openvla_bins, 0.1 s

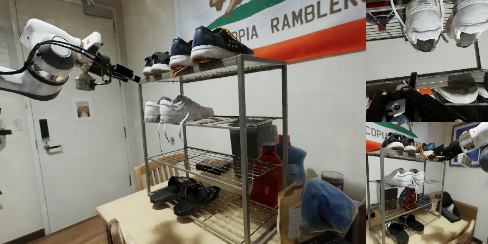R -188 -157 789, 69 27 68, -66 -16 73, 88. Camera 524, -7 -99 -12

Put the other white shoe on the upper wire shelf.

128 128 128 128 128 128 254
